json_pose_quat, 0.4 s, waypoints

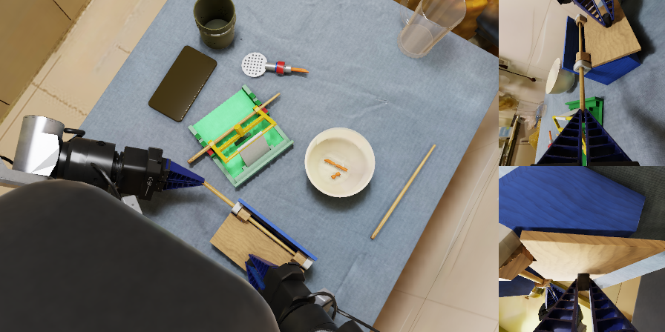R 137 -80 60, 29 65 -70, -89 -9 -45, 16. L 211 82 84, 35 -88 -32, -57 7 -82, 6. Camera 167 -56 904, 14 9 -99, 52 -85 0
{"right": {"position": [0.137, -0.080, 0.060], "rotation": [0.378, -0.732, 0.559, 0.089], "gripper": 0.016}, "left": {"position": [0.211, 0.082, 0.084], "rotation": [0.041, 0.355, -0.731, 0.582], "gripper": 0.006}}

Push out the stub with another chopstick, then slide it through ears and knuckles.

{"right": {"position": [0.137, -0.080, 0.061], "rotation": [0.378, -0.732, 0.559, 0.088], "gripper": 0.000}, "left": {"position": [0.209, 0.073, 0.084], "rotation": [0.041, 0.358, -0.730, 0.581], "gripper": 0.000}}
